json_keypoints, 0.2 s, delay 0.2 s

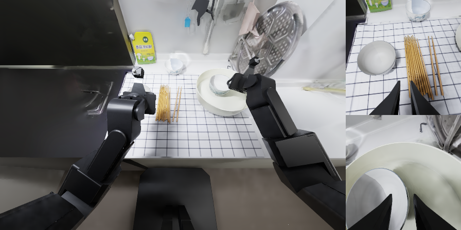R 633 -271 89, 73 8 -68, -14 -96 -26, 33. L 490 119 146, 76 -11 -64, -13 -99 1, 15. Base. Camera 219 23 483, 50 0 -86, 0 -100 0
{"right": {"points": [545.5, -281.0, 169.9, 636.8, -246.0, 95.5, 629.5, -296.6, 81.6]}, "left": {"points": [398.8, 132.0, 223.5, 487.6, 102.0, 146.6, 492.2, 136.4, 146.3]}, "base": [0.0, 0.0, 0.000]}

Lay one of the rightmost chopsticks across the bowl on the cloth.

{"right": {"points": [529.0, -284.0, 205.4, 618.8, -248.4, 129.2, 611.9, -300.6, 116.0]}, "left": {"points": [436.2, 86.6, 210.0, 521.6, 55.5, 129.7, 526.5, 91.3, 129.1]}, "base": [0.0, 0.0, 0.004]}
